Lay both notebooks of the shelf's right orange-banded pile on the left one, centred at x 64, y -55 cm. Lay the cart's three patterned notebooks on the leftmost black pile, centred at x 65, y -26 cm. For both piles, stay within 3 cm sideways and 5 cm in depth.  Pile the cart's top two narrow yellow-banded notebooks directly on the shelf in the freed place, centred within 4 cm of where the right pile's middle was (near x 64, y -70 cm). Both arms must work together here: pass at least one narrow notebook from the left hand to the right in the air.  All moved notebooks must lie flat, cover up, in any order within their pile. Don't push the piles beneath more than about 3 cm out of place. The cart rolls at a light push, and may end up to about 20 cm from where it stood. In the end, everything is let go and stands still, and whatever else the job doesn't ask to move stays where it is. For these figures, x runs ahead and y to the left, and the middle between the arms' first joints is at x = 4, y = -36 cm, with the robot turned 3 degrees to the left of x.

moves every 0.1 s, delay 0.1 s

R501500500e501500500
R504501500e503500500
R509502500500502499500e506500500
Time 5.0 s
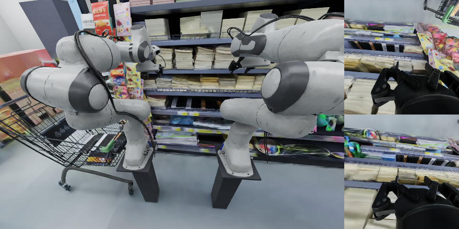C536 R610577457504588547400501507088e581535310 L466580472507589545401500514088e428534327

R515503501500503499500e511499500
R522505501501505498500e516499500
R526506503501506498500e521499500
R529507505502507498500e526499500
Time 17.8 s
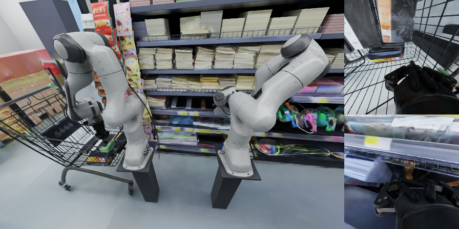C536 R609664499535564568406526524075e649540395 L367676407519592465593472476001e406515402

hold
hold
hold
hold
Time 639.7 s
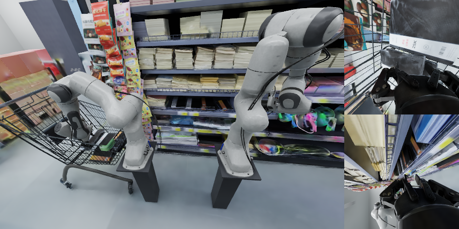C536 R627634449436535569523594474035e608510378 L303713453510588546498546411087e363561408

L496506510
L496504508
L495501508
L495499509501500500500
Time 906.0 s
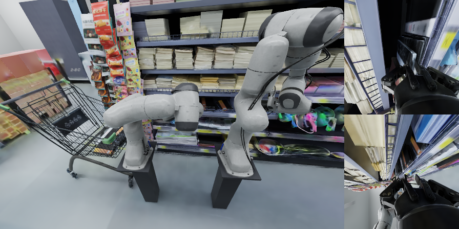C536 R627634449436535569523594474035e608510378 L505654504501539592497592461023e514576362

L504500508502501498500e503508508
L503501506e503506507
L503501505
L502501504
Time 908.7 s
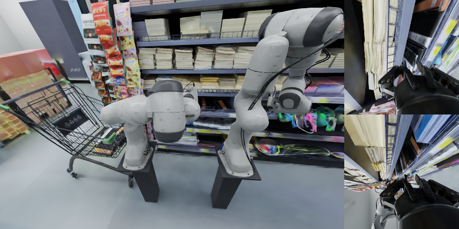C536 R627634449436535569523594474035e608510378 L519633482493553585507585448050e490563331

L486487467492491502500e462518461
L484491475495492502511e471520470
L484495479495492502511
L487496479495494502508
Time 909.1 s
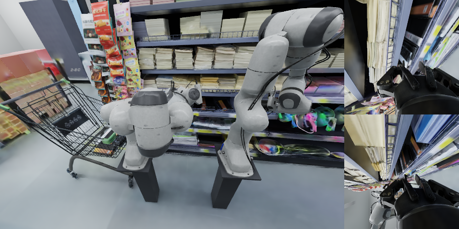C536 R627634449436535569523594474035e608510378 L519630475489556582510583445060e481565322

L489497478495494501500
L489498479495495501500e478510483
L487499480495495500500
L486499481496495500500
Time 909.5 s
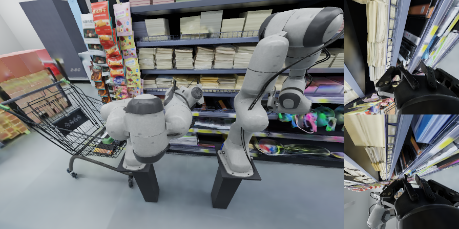C536 R627634449436535569523594474035e608510378 L521630471487558580511581443061e478568319

L486499482496495501500
L486499482495495501500
L486499484495495500500
L485499487496495500500e486508490
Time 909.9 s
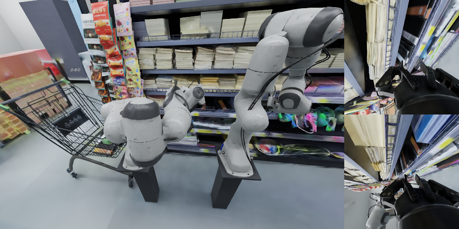C536 R627634449436535569523594474035e608510378 L521629469487559580511581442061e476570318

L484500489496495500500e487507491
L484501490497496501500
L484500491497497502500
L484501490497497502500
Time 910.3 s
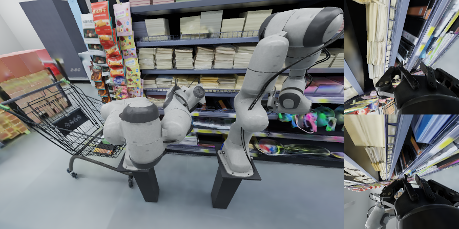C536 R627634449436535569523594474035e608510378 L521629468486560579513580442061e474571316

L485501491497497501500
L488500494
L491500497
L495500499
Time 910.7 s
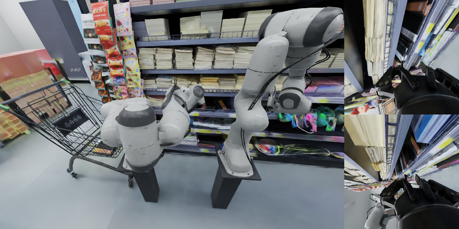C536 R627634449436535569523594474035e608510378 L518629466483561577514579440061e472572315

L498501501
hold
hold
hold
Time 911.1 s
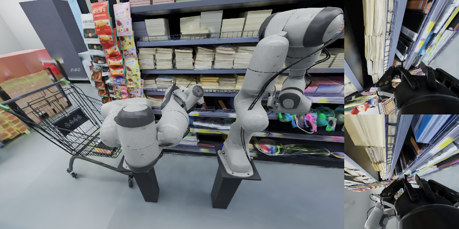C536 R627634449436535569523594474035e608510378 L517629466483561577514579440061e472572315

hold
hold
hold
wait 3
L493505513502501501487
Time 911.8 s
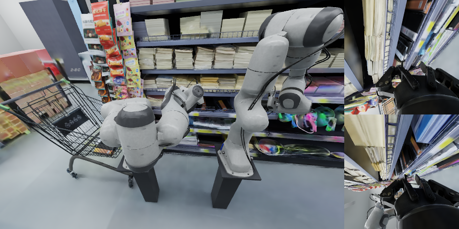C536 R627634449436535569523594474035e608510378 L517629466483561577513579440061e473572315

L485508525504502501487
L478511534507502501491
L472515538508502502487
L471518537508503502487
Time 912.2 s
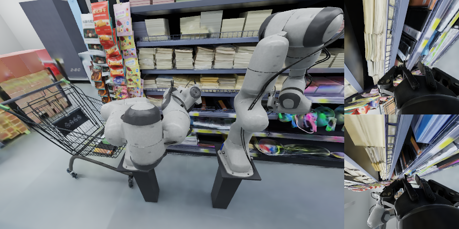C536 R627634449436535569523594474035e608510378 L512631474482557580512582444047e479572319

L473519534507503501488
L473521531507504501489
L473523529506504500492
L479519521504503500494
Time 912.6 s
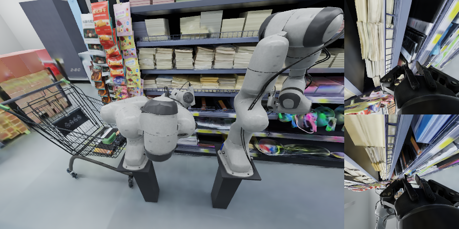C536 R627634449436535569523594474035e608510378 L503636486482549585509587451027e490571328

L479522517504503499495e534472552
L480523515504504499495
L479528515504504499491
L477530516504504499494e536477581
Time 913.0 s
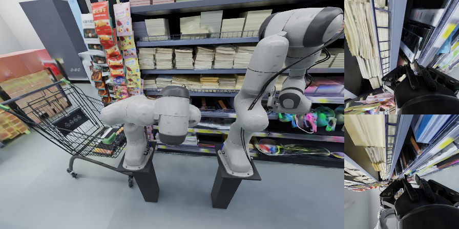C536 R627634449436535569523594474035e608510378 L494642493483544588506590456020e502568344

L480529518504504498492e532491576
L485528519504505498500
L494523517504505497500
L500519514504505496500e514524528
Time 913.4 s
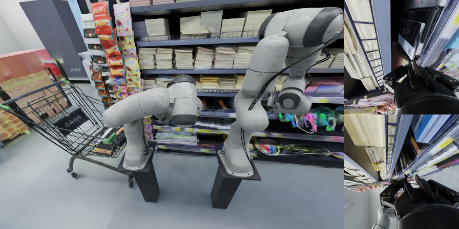C536 R627634449436535569523594474035e608510378 L485650500483540590503592460012e511568362

L504516512504505496500e511535510
L505515511505505497500
L506510511505505498500
L508505513505504498500
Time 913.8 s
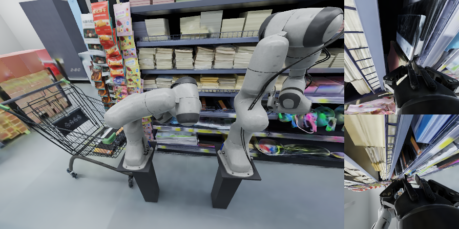C536 R627634449436535569523594474035e608510378 L483655503484539591504592461012e515573368

L511501513504504498500
L513499512503504497500
L514500511502504497500
L515500509502503497500
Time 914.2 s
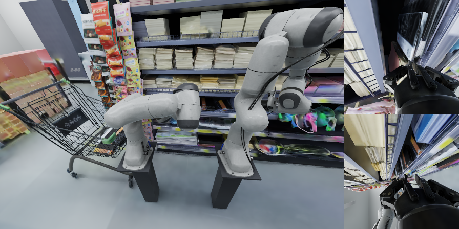C536 R627634449436535569523594474035e608510378 L483655507485537592503593463012e516579368

L516501508502503497500
L517501507502503497500e502504506
L518502507502503497500e502504506
L518501508502502498500
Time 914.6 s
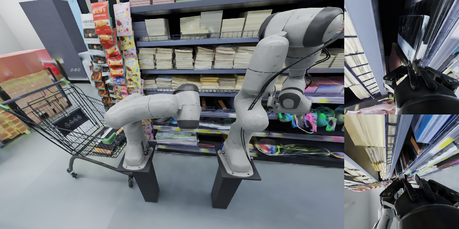C536 R627634449436535569523594474035e608510378 L485655509486536592504593464012e516580369

L518501508502502498500
L518502507502502499500
L518503507
L518503508e501508501
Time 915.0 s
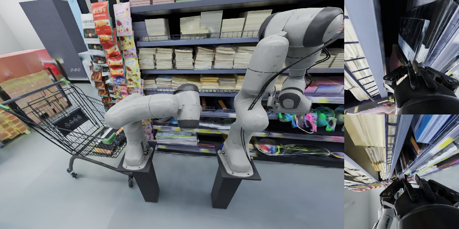C536 R627634449436535569523594474035e608510378 L487654510486535593504594466012e516581370

L518503508e501508501
L519503508
L516503506
L514503505
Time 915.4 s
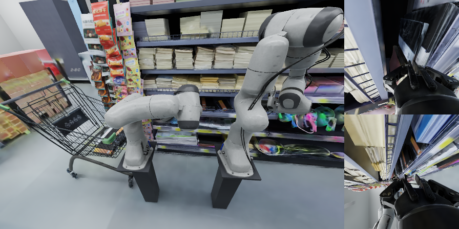C536 R627634449436535569523594474035e608510378 L490654512486534593504594466012e516582370

L512503503
L511503502
L510503502
L510503502
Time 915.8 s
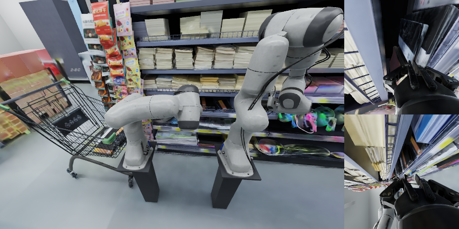C536 R627634449436535569523594474035e608510378 L490654512486534593504594466012e516582370

L509503502
L508503501
L506503500
L504503499
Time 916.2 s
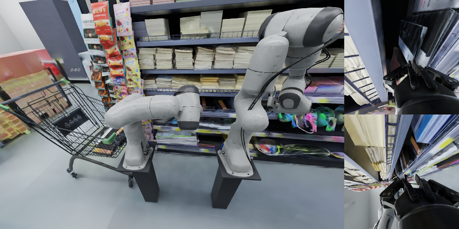C536 R627634449436535569523594474035e608510378 L492654513487534593504594467012e516583370

L503503499
L502503498
L502503498
L502503498
L502503498
L502503498
L502503498
L502503498
L502503498
L502503498
L502501489
L503499481
L505492467497500499509
L505485456494499499509e483464455
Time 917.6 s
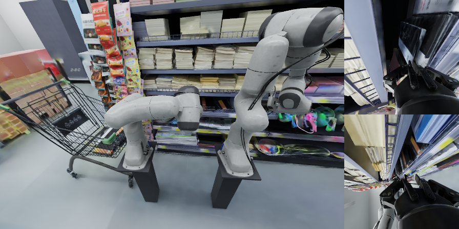C536 R627634449436535569523594474035e608510378 L494654511488533594504594467014e515582366

L500485458494498499507
L505473454491497499516
L507458455489495498517
L514444454488494498534
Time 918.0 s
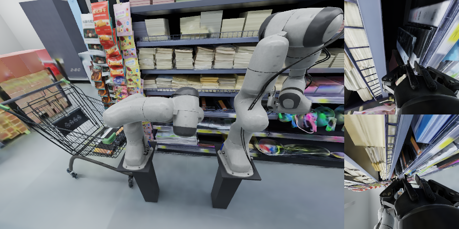C536 R627634449436535569523594474035e608510378 L500650501488539591504592462028e508576352

L520441451486494497528
L517453449486495497536
L510465451488495497528
L502475458491495498520
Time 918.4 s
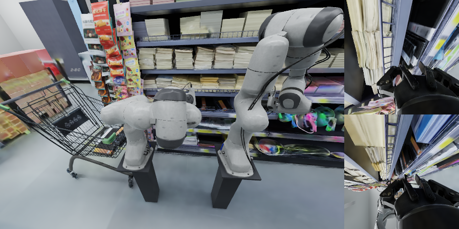C536 R627634449436535569523594474035e608510378 L512636486487552584509586449061e493568332

L492481473495496499511
L488483481497496500518
L485486486499495501515e478513480
L485487487499494501515e480514481
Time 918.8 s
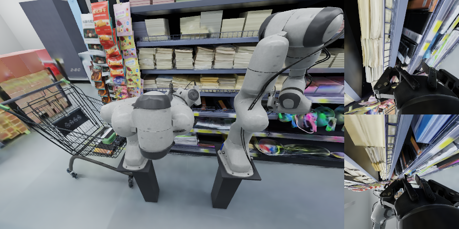C536 R627634449436535569523594474035e608510378 L516634475486559580510581442082e481568322

L487487489500495501509
L488487491501496500500
L488487494502496499500
L486488496502495499500
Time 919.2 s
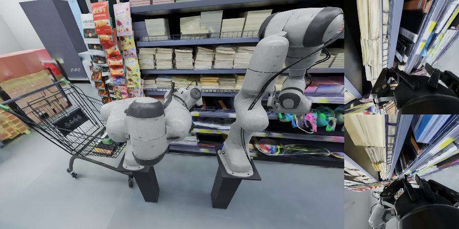C536 R627634449436535569523594474035e608510378 L518633470486560578509580440088e477570318

L486489497501495499500
L486489497501494499500
L486489497501495499500e491508492
L485490500502495499500
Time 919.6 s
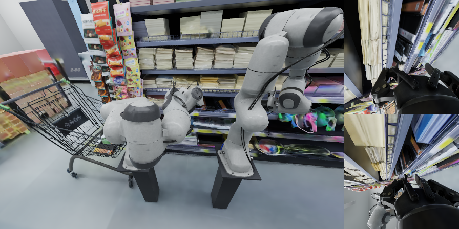C536 R627634449436535569523594474035e608510378 L519633468486562577509579439088e475571317

L484490503502495499500
L483491505503495498500
L483491506502495498500
L483492505502495498500
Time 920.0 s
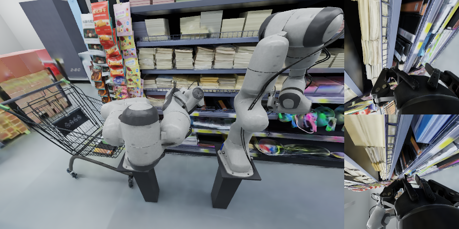C536 R627634449436535569523594474035e608510378 L519632467485561578509579439088e474572316

L483492505502495498500
L484493505502496498500
L488495503502497499500
L492497501
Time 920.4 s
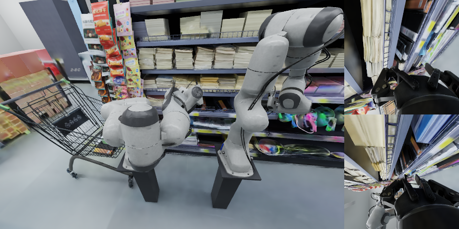C536 R627634449436535569523594474035e608510378 L515630469483560578513580441088e474573316

L497499499
hold
hold
hold
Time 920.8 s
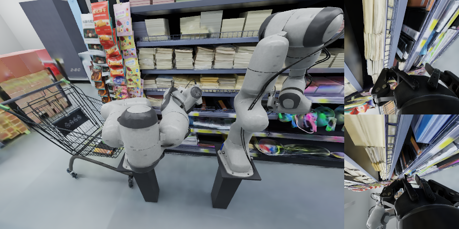C536 R627634449436535569523594474035e608510378 L515630468483560578513580442088e473573315

hold
hold
hold
hold
hold
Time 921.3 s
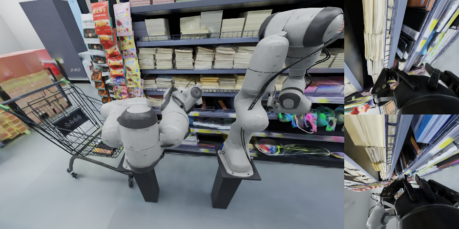C536 R627634449436535569523594474035e608510378 L515630468483560578513580442088e473573315

hold
hold
hold
hold
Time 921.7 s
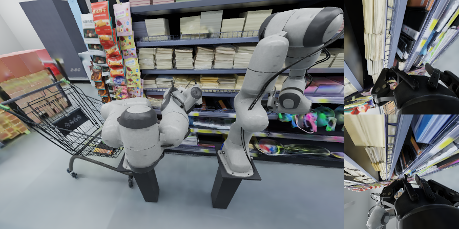C536 R627634449436535569523594474035e608510378 L515630468483560578513580442088e473573315

hold
hold
hold
hold
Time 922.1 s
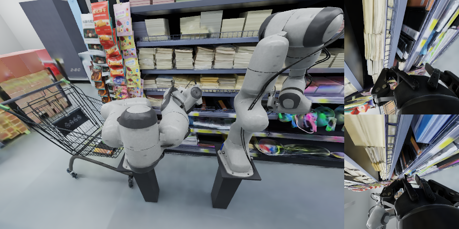C536 R627634449436535569523594474035e608510378 L515630468483560578513580442088e473573315

done
